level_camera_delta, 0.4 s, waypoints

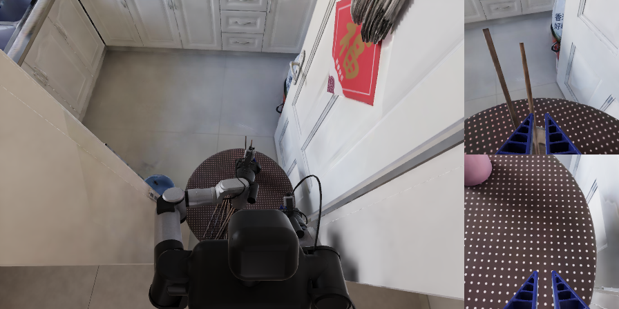R 238 1203 244, -7 74 67, 100 0 9, 16. L 85 1136 478, 23 50 83, 96 1 -27, 13. Camera 1314, -1 92 39, 100 1 0

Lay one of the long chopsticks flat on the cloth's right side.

R500500500500500500498 L492463458496498498499
